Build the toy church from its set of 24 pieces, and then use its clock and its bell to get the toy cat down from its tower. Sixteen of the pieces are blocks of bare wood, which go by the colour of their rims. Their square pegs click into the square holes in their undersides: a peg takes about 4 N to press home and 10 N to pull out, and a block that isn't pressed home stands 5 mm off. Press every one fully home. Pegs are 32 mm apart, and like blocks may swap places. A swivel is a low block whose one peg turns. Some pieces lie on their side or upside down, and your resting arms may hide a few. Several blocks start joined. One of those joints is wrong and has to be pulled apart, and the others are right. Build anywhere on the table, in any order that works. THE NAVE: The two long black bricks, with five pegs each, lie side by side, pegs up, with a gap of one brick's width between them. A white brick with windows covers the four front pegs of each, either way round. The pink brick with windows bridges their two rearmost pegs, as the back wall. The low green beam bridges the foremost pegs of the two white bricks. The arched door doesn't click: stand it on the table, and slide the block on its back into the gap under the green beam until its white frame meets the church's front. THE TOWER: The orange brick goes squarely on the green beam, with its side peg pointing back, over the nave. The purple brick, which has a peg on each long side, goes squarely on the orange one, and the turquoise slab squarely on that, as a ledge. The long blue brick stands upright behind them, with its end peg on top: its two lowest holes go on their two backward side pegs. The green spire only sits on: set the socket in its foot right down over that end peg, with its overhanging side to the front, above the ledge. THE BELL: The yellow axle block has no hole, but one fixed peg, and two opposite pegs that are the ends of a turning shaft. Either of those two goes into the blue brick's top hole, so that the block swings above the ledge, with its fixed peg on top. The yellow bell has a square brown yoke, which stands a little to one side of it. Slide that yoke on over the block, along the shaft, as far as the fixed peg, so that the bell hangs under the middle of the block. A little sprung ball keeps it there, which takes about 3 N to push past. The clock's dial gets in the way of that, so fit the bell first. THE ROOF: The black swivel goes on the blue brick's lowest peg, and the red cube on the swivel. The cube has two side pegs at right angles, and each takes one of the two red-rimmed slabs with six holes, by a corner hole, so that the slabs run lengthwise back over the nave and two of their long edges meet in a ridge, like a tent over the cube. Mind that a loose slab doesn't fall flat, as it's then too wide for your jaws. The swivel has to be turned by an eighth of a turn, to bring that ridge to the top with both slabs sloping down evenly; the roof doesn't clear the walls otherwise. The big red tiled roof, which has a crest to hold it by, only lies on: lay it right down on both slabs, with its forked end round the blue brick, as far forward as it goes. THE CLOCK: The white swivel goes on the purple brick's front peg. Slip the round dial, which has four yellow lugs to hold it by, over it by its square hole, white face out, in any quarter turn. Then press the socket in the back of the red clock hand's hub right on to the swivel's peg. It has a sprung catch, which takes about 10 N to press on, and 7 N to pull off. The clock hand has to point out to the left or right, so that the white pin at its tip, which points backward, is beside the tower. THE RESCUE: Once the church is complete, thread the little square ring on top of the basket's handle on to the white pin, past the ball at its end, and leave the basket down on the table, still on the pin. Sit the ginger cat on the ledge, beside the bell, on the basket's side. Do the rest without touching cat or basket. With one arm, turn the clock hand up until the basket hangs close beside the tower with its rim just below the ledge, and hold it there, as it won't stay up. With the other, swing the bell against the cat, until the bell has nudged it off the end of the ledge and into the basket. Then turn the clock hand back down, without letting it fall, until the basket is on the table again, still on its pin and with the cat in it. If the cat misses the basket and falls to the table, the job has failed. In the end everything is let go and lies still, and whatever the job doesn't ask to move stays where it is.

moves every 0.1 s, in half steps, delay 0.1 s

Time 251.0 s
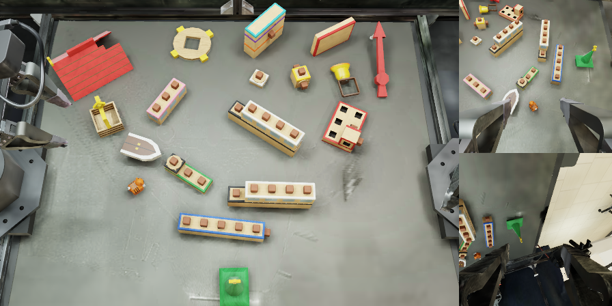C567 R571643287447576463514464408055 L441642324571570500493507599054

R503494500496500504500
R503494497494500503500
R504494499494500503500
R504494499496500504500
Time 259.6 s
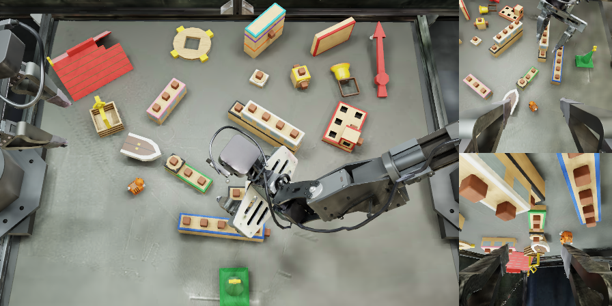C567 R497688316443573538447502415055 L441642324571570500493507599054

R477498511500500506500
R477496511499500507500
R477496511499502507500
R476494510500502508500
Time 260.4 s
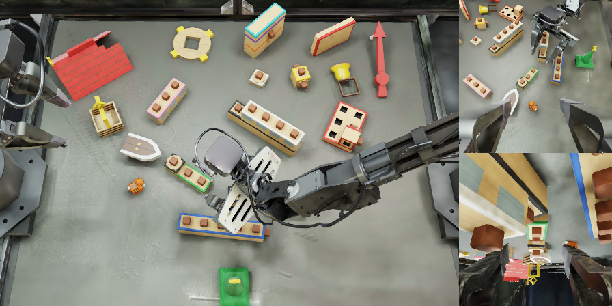C567 R491697320443573538447502415055 L441642324571570500493507599054

R483484505500500508500
R483484505500500508500
R484480504500500508500
R484478507500502506500
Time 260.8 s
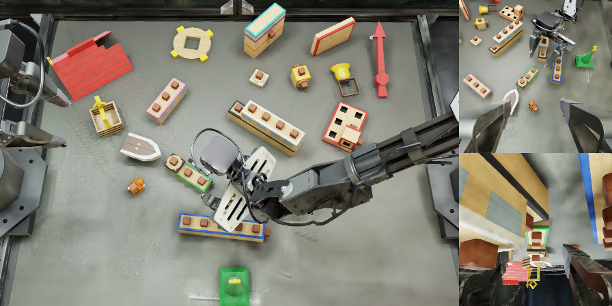C567 R490699321443573538447502415055 L441642324571570500493507599054

R486478505500502506500
R486478503499502507500
R487478504500502508500
R486476505500500508500
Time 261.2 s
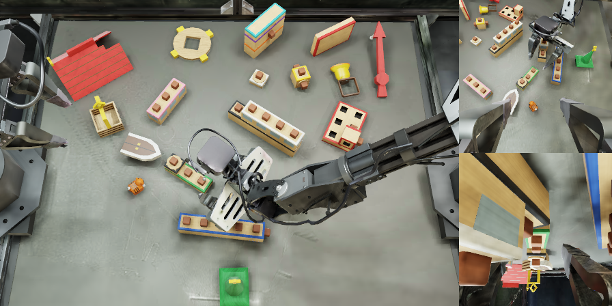C567 R488701322443573538447502415055 L441642324571570500493507599054

R489472503501500507500
R489474503500502506500
R487476504501502507500
R487474504500500508500
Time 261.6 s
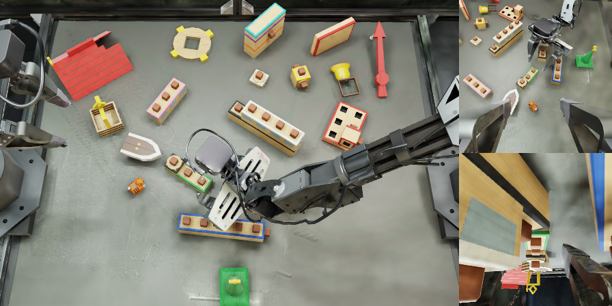C567 R487702322443573538447502415055 L441642324571570500493507599054

R486474505500500508500
R486476505499502507500
R486478505500502506500
R487474504499502507500
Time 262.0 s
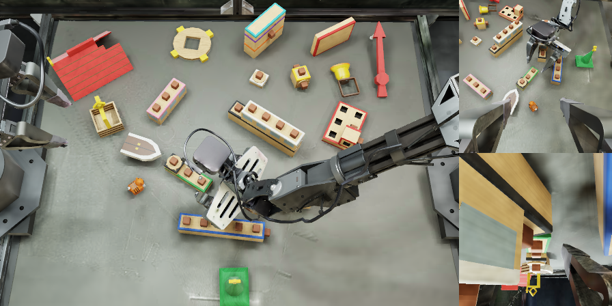C567 R486704323443573538447502415055 L441642324571570500493507599054

R490472504501502507500
R490468501500500508500
R492468500500500508500
R493468499499502507500
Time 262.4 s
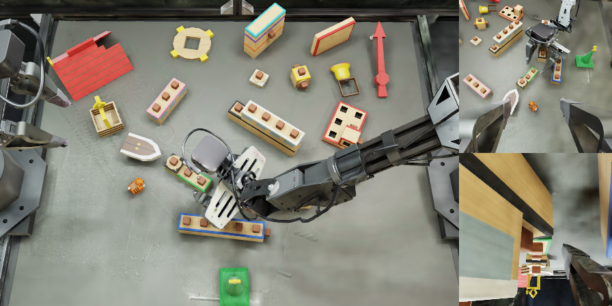C567 R486704323443573538447502415055 L441642324571570500493507599054

R493468501500502506500
R494468500500500506500
R493472499500500506500
R496482499
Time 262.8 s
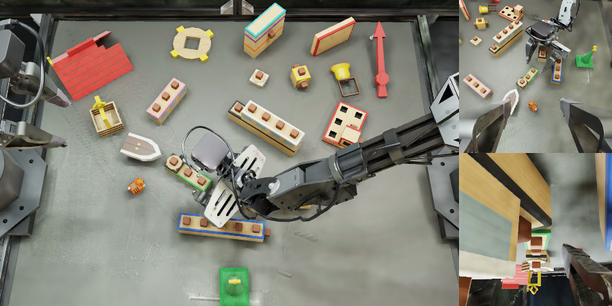C567 R485702323442572538446501416055 L441642324571570500493507599054

R499492499
R499496499
hold
hold
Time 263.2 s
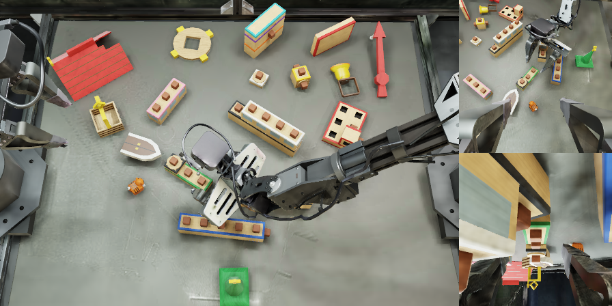C567 R485701324441571538446501416055 L441642324571570500493507599054

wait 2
R494504503
R489510506
R489518506
R490524507
R494528511
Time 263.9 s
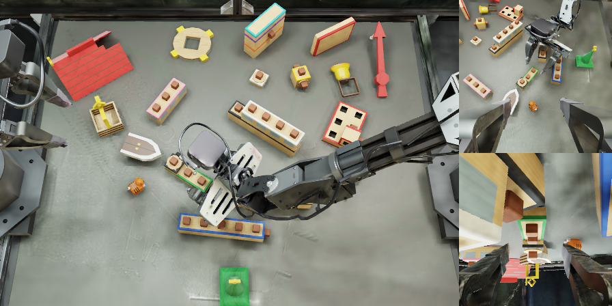C567 R483700324440570538447500415055 L441642324571570500493507599054

R494528508
R494526508
R497526506
R497526508
